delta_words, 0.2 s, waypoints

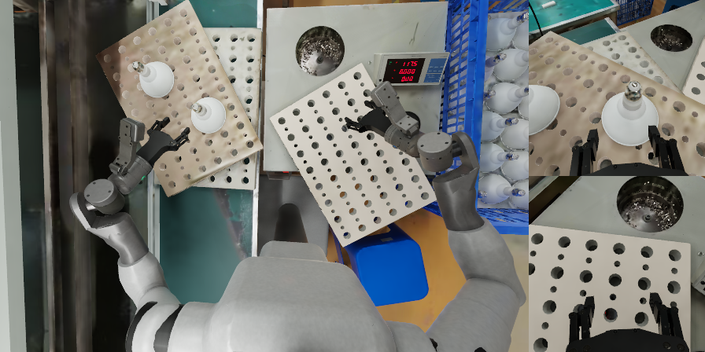R 213 713 154, -42 75 52, 77 -2 64, 67. L -314 622 106, 38 58 72, 89 -2 -45, 61. Camera 818, -10 99 -6, 100 10 0

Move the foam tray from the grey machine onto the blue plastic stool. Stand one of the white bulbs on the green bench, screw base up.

R left 3 down 18 near 4 tipnear 5 ccw 12 tipright 7 close 1 L right 32 up 16 away 5 tipaway 1 ccw 2 tipleft 1 close 1
